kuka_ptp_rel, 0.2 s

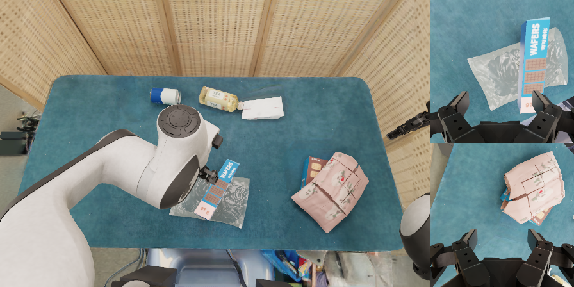R joints -15 38 -19 -77 22 92 68, 586 -508 213, -19 33 -93, -46 80 38, 70. L joints -21 -13 0 -149 0 135 -41, 396 102 205, -1 0 -100, -41 -91 0, 85. Camera 232 23 871, 36 4 -93, 11 -99 0

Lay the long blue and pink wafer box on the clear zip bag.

END
